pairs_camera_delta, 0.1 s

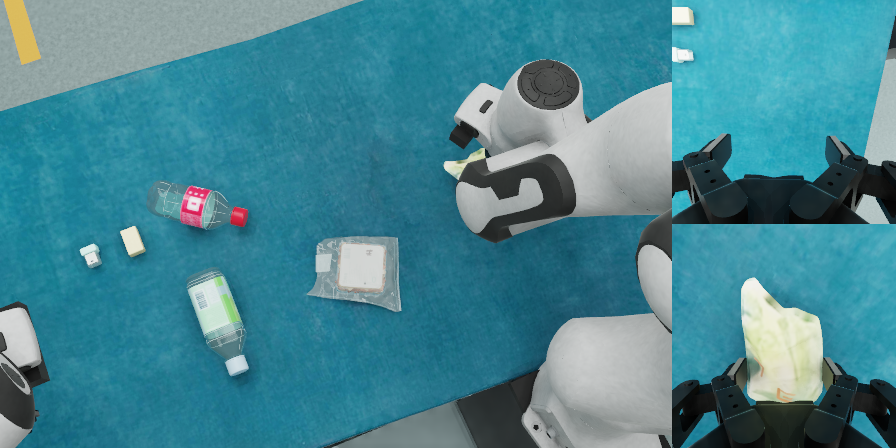R 248 -70 1195, 3 27 96, 62 -76 20, 67. L -398 198 980, 2 29 96, 39 88 -27, 85. Camera 1191, -1 -29 -96

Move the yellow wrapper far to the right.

R: position x=-39 y=-35 z=+17 rotation rx=-0.9 ry=-0.5 rz=+1.3 grip=-40 | L: position x=+0 y=+0 z=+0 grip=-1
